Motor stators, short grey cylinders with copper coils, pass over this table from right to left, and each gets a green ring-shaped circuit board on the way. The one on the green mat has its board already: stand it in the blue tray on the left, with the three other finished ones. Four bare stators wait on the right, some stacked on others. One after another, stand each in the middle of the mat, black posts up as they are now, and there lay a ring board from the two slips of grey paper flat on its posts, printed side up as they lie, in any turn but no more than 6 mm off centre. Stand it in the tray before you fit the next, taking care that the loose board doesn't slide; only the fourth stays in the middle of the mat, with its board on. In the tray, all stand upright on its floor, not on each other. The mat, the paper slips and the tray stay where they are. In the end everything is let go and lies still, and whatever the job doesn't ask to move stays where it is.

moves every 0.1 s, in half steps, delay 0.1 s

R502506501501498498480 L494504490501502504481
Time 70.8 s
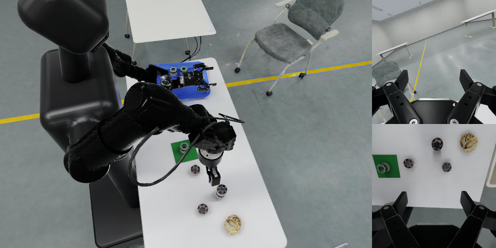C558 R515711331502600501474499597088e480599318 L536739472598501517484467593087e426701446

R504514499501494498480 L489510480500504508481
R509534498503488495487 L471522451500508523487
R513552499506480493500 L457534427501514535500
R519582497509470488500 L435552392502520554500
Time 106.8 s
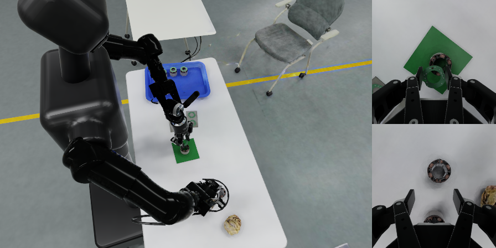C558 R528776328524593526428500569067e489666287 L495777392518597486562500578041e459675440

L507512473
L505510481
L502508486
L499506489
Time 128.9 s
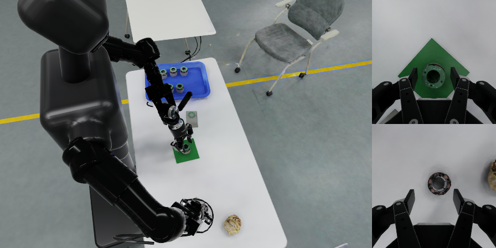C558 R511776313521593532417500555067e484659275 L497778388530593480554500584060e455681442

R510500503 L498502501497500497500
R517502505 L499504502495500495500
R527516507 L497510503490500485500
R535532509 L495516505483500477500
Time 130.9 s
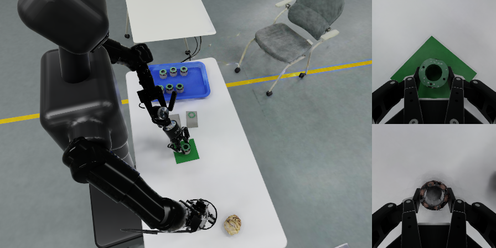C558 R515786316520593532417499555047e485670283 L496786388546583469555500584047e446690445

R502500499498500499495
R502500499498500499505
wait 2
R502494501500500500490 L500488506502498501490
R502486501 L500478508
R498472516500498500490 L502460538500490500490
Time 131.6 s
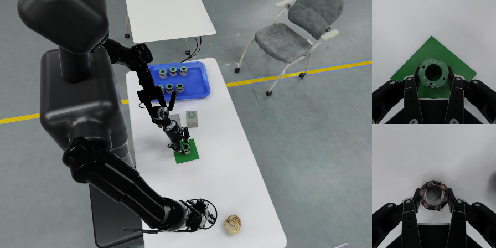C558 R515787316520593532417499555047e485669283 L496786389546584470555500584047e446689446

R494460530 L507444566500482500490
R486456562500494500490 L514440611500468500490
R477458589500490500490 L516444651500456500490e456464598
R469466618500486500490 L517450680500448500490e442462603
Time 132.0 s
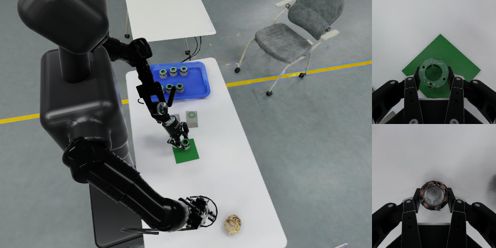C558 R515783319520593532416499555047e486667283 L496782395547584473549500587047e444687452

R463474639500484500490 L517456701500442500490
R460480659501482498490 L512462714500438500490
R456486668501482498490 L514462721500436500490
R455488672501482498490e529516594 L515464725501434498490
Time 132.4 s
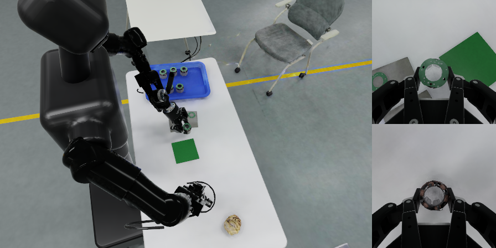C558 R511781334518593532413500550047e489667288 L498777420552584485527500596047e437682464

R454488676500482500490e526518606 L515464727501432498490
R454488676500482500490 L514464729501432498490
R450490675500480500490 L512464729500432500490
R450492675500480500490 L513464733500432500490
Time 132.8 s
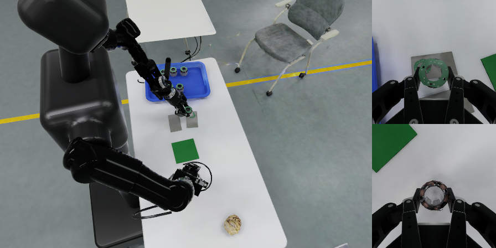C558 R505780354516593534410499544047e491670299 L499774445554584499502500600047e430678471

R456492675501482498490 L513464733500432500490e460470535
R463492666501482498490 L512468729501432498490e469478525
R463494658501484498490 L511474724501434498490
R468500638501486498490 L510500699499442498490
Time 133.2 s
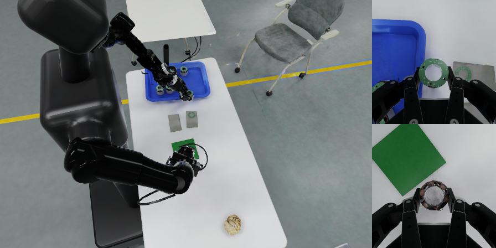C558 R500780372513593535407499538047e491673312 L501771470552584513477499597047e427676474

R472506621501488498490 L508524674498450499490
R478512598501490498490 L505550630498462499490
R484516578501492498490 L505570590498472499490
R487520559 L506572555498482499490
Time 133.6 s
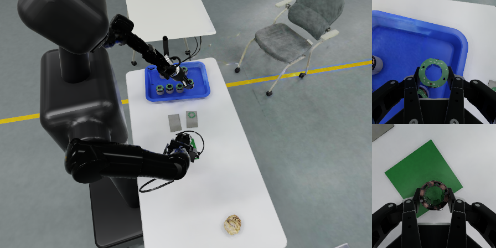C558 R498781385512593535406500534047e488676322 L501775489549584523460499591047e427678473

R489524541 L506568533499488498490
R493522527 L506556518499492498490
R495520517 L506544508
R497518510 L507534504
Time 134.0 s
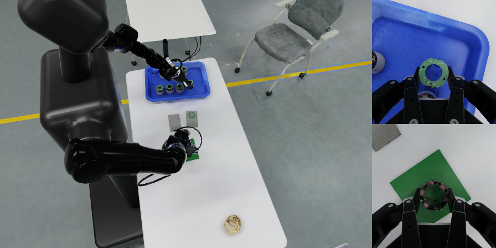C558 R496784390512593536406499533047e486678327 L501783493548584525455499589047e431683467

R498514506e484520504 L508524500
R501510504e488518499 L509516498
R501506502 L509508496
R501504502500498500515 L509502496501500498515
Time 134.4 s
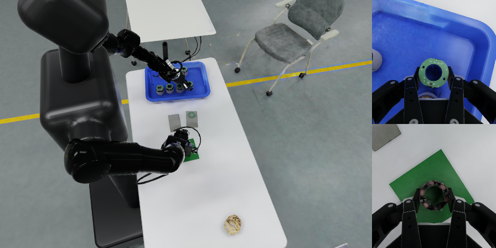C558 R496785390512593536405500532047e484680328 L501786494548584525455499589047e432685464

R502502501500498500515 L511498497501500498515
R502500501498498499511 L511498497501500498511
L509498496
L509496496
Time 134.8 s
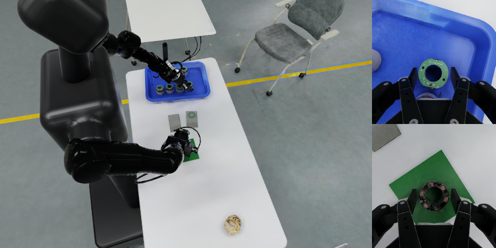C558 R496786391512593536405500532060e484681327 L501787494548584525455499589060e433686463

L509494498
L507494498
L504496499
hold
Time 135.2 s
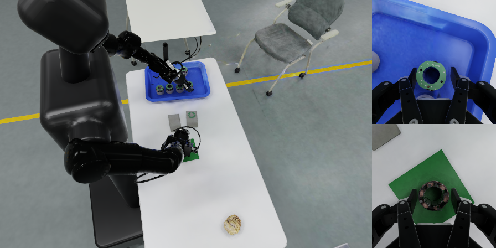C558 R496786390512593535405500532060e483681328 L502786493549584525455500589060e433686463

hold
hold
L495500503
L495500503
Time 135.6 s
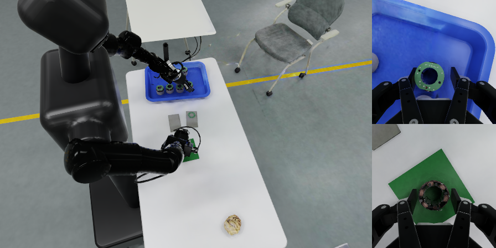C558 R496786390512593535405500532060e483681328 L502786493549584525455500589060e434686463

L497502503
L497502503
L497502503
hold
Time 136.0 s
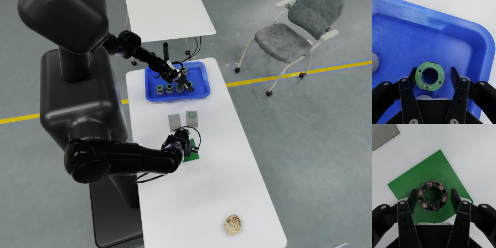C558 R497786390512593535405500532060e484681328 L502786493549584525455500589060e433686463

hold
L499502498
L499502498
L499502496
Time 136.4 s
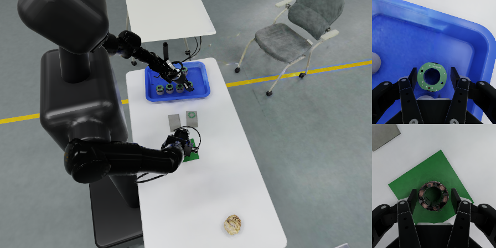C558 R496785391512593535405500532060e484681328 L502786494549584525454499589060e433686463

L499502496
L501502496
hold
hold
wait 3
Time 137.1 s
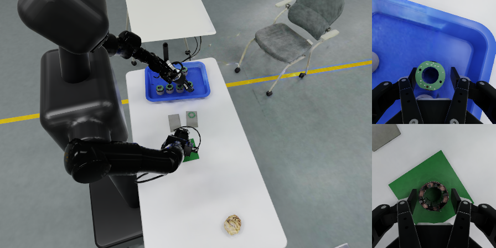C558 R496785391512593535405500532060e484680327 L502786493549584525455500589060e433685464

R498494499 L499486502
R499486498 L499474502
R501464496 L500444500
R503444495 L500418500499500502500
R510426476500508500500 L505416472498506508495
R514416456498512501500 L507420444497512512495
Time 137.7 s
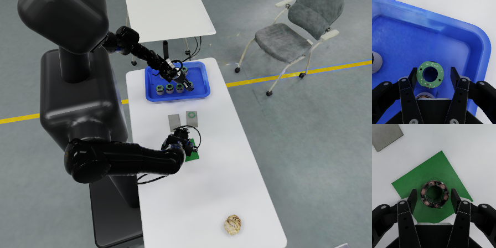C558 R496782390511593535405500532060e486678324 L502781492548584524455500589059e431682468

R521416421495520503500 L509446397494522521500
R528420392493526504500 L513472357490532529500
R533426366491532504500 L513496326491538535500
R536432348488536505500 L513514303489544541500
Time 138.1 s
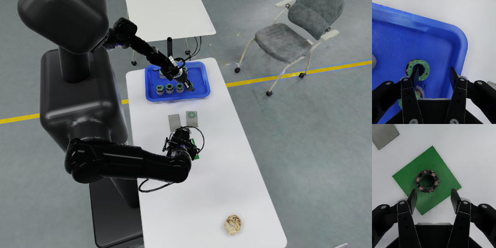C558 R498773381513594532408499539060e491672315 L503776481542589518462499593056e432678470

R537438342488538505500 L513532293489544541500
R536442340488538505500 L513542294489544541500
R532448355488534505500 L510554329491538535500
R530456371491532504500 L509560364493530527500
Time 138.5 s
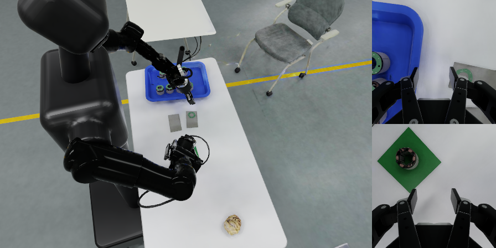C558 R502768365515595526414499551060e493667303 L504780460532594509476499597056e439680464

R523464398493526504500 L507558405495522519500
R519472420495520503500e499458448 L505552435496516514500
R513478441495514503500e501464465 L505540458498510508500
R509484457498510501500 L503532474499506504500
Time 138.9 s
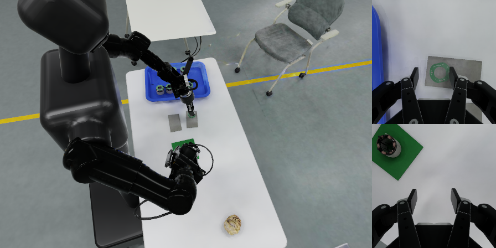C558 R505763353515596522420499560060e493662294 L505787447523597503486500599056e446683454

R506490470498508501500 L504520485
R505492481 L502514492e516498479
R504494486 L499508496e512496487
R504496491 L501504498
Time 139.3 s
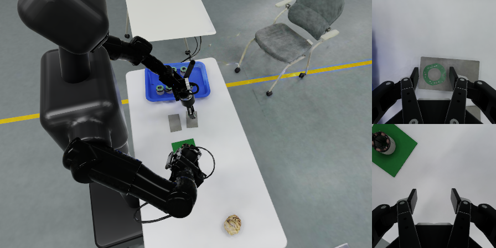C558 R505762350515597521421499562060e493660292 L505789446522597503488500599056e447685450

R503498495 L504500499
R503498497 L506498502
L504498501
L504498501
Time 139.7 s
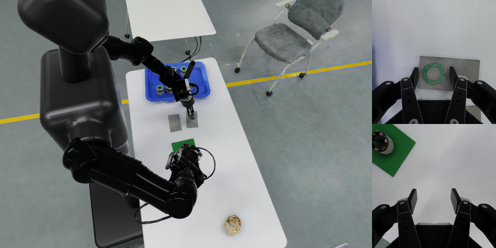C558 R505762349516597520422500563060e493659291 L505790445522597503488500599056e448684450

hold
hold
hold
hold
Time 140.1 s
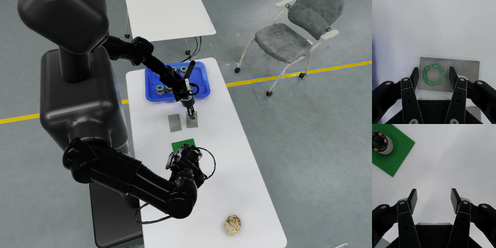C558 R506762349516597520422500563060e493659291 L505790446523597503488500599056e449684450

hold
L500502500
L498504499
L498506499
L496510499
L494512498
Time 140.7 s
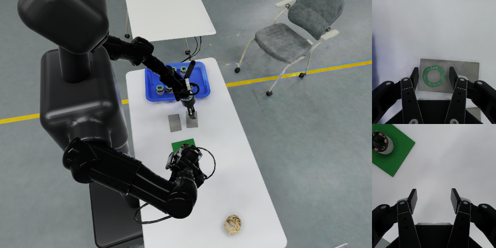C558 R506762349516597520422500563060e493659291 L506790446523597503488500599056e449684449

L494512498
L494512498
L494512498
L494512498
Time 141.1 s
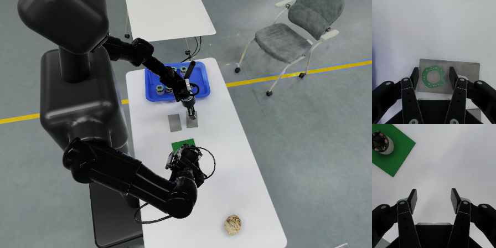C558 R506762349516597520422500562060e493659291 L506790446523597503488500599056e449684448

L494512500e508500484
L496512501e509500482
L500500500
hold
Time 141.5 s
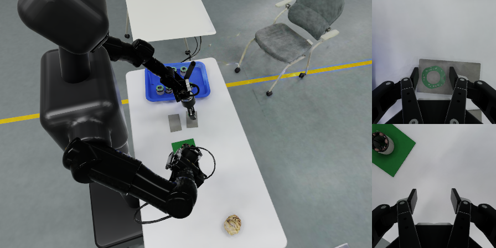C558 R505762349516597520422500562060e493659291 L506791446523597502488500599056e450684447

hold
L498496499
L498494499
L498496499
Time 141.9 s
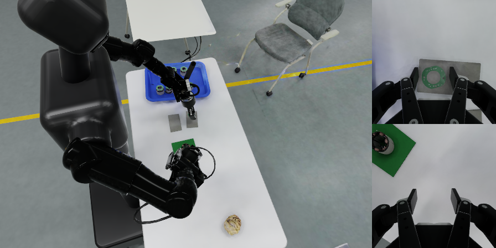C558 R505762349516597520422500562060e493659291 L506791445523597503488500599056e450684447

L498496501500500500478
L499496504500500500478e492502508
L500498508502500499485
L497500510502498501493
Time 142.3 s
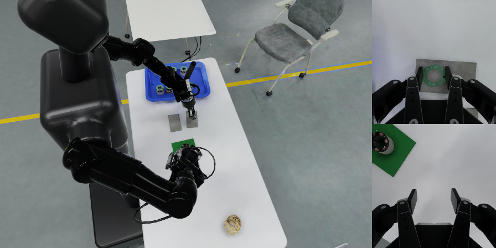C558 R505762349516597520422500562060e493659291 L506790445523597502488501599041e450683448

L494502500500500500493
L496502501500500500493
L496502501
hold
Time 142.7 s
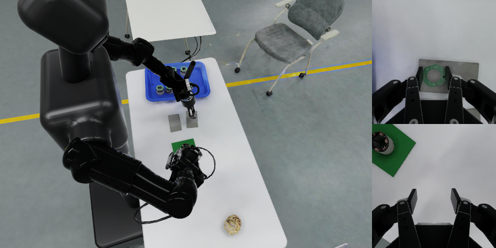C558 R505762349516597520422500562060e493659291 L506790445523597502488500599041e449684448

hold
hold
hold
hold
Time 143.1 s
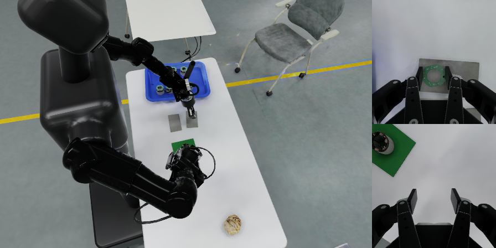C558 R505762349516597520422500562060e493659291 L506790445523597502488500599041e449684449

L499488498
L500476494
L495456464500512500490
L495436433500524500490
L493428384501540498490
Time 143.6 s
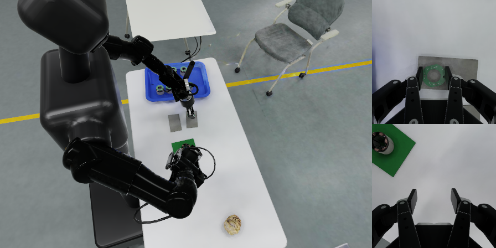C558 R505762349516597520422500562060e493659291 L504789444523597502489500599041e449683451

L487428346501554498490
L480430315501566498490e539456492
L477432297501572498490e552456468
L473436288501576498490
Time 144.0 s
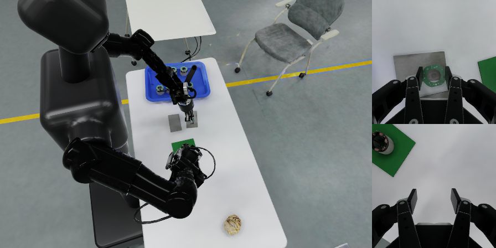C558 R505762349516597520422500562060e493659291 L503782429523597498508500600041e450679453

L470440283499578498490
L471454302501572498490
L473468321501564498490e554470413
L477486358501552498490e545478417
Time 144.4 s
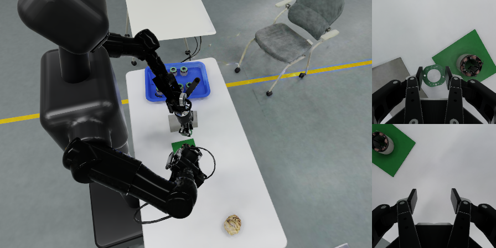C558 R505762349516597520422500562060e493659291 L500776406522597491535501594041e456676447

L484502386501542498490
L488514418501530498490
L496520443501520498490
L499520463501514498490
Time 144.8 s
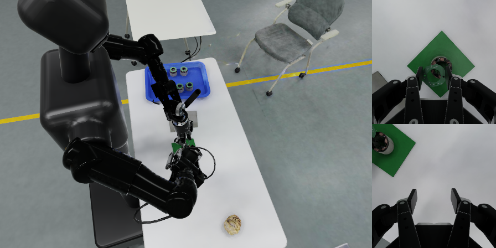C558 R505762349516597520422500562060e493659291 L497776392520597488551500586041e460675439

L503518474501508498490
L502512484
L501510488
L503504490
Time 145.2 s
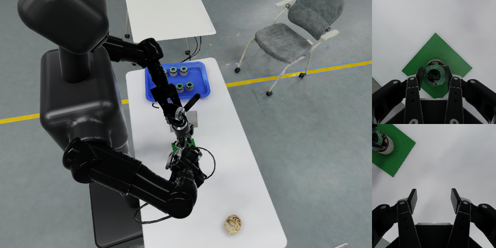C558 R505762349516597520422500563060e493659291 L497778390520597488554500584041e460676436

L502502492
L502500492
L502498494
L502498494
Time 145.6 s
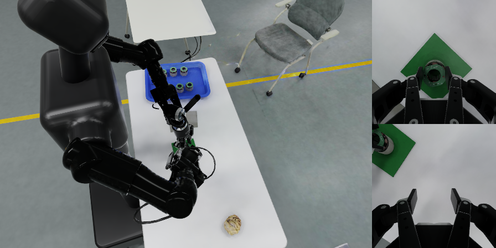C558 R505762349516597520422500563060e493659291 L497778389520597488554500584041e459677435

L501498496
hold
hold
hold
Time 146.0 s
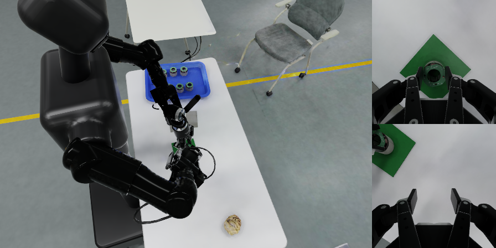C558 R505762349516597520422500563060e493659291 L498778388520597487554500584041e459677435

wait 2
L500502500
L500502500
L500502500500500500520
L500502500500500500520
L500502500500500500515
hold
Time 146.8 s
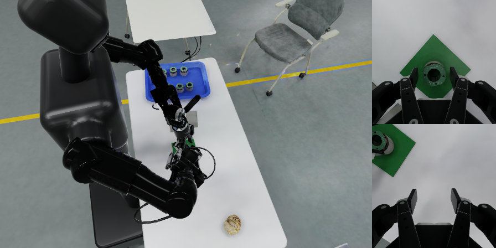C558 R505762349516597520422500563060e493659291 L498778388520597487554500584058e459677435

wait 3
L499490504
L498478506
L487460532500496500500
L480444559501490498500e508442570
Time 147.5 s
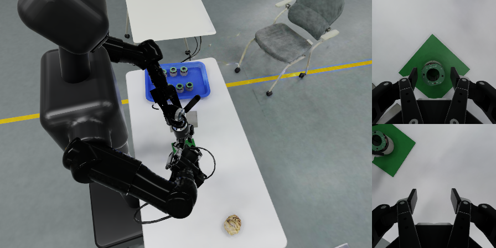C558 R505762349516597520422500563060e493659291 L497777389520597487554500584060e459676438

L465438600499482498500e497428605
L452436634499476498500
L438440664501470498500
L429442682501468498500
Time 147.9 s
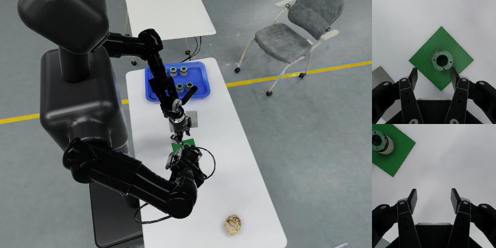C558 R505762349516597520422500563060e493659291 L494772397521597487550501587060e459671446

L428446678501468498500
L430450670501468498500e430418626
L440456641501474498500e439426598
L451464615499478498500
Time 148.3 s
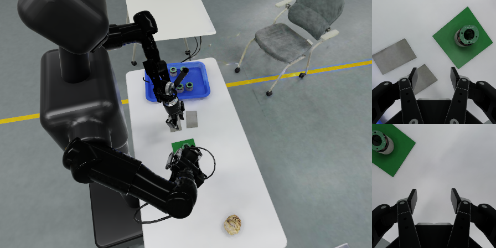C558 R505762349516597520422500563060e493659291 L486766419523597491538500592060e452662463

L464472583499484498500
L472480561498488499500
L483486541500492500500
L489490526e493476511
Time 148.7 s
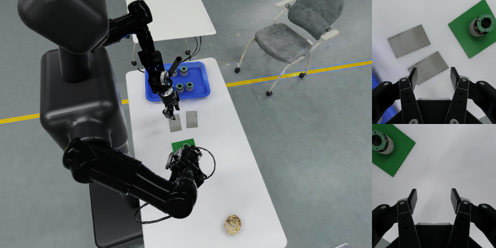C558 R505762349516597520422500563060e493659291 L482763427524597491533500594060e448657469

L493492517e499482504
L495494511
L497496510
L498498506
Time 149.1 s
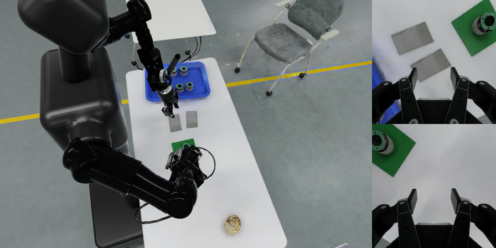C558 R505762349516597520422500563060e493659291 L481763429524597492532500595060e447655470

L499498504
hold
hold
hold
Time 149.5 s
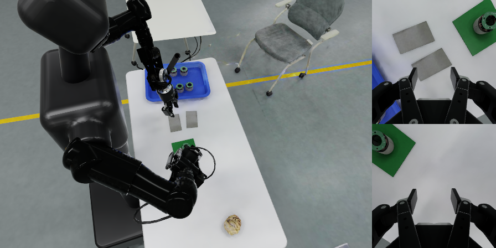C558 R505762349516597520422500563060e493659291 L481762430524597492531500595060e447655470

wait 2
L490500506
L480498513
L453498531
L427496549
L420496553
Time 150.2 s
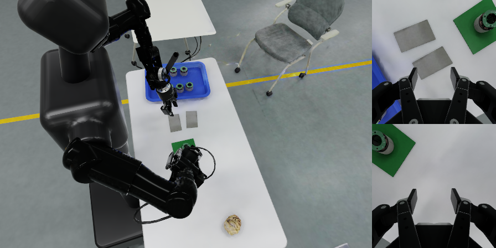C558 R505762349516597520422500563060e493659291 L479762432525597492531500595060e445654471

L418496551
L434498540e462476527
L447498529e475480518
L464500519
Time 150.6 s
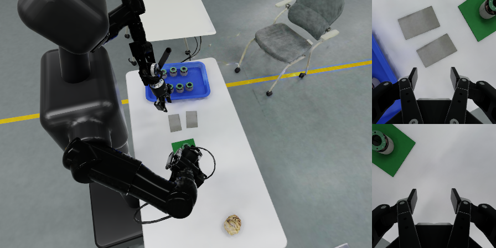C558 R505762349516597520422500563060e493659291 L471761437524597492531500595060e440652476

L478498513
L488500507
L493500504
L495500503
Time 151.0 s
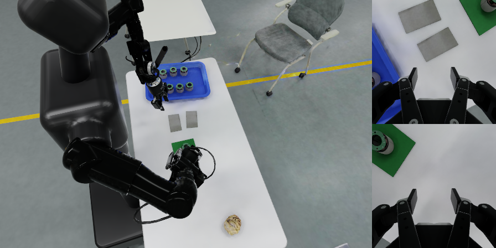C558 R505762349516597520422500563060e493659291 L468761439524597492531500595060e439650477

hold
hold
hold
hold
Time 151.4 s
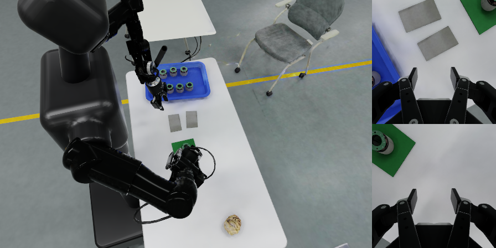C558 R505762349516597520422500563060e493659291 L467761439524597492531500595060e438650477

hold
hold
L508502508501496498512
L514506518499492496512
L533512548501480490508
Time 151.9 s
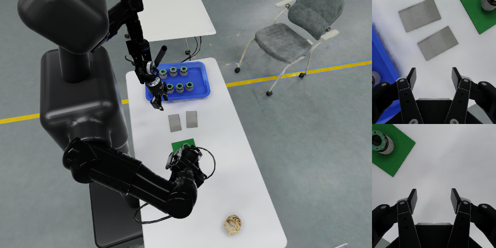C558 R505762349516597520422500563060e493659291 L467761440524597492531500595067e438650477

L550520577500470484500
L572528612502456476500
L587534641502446469500
L600538663503436466500
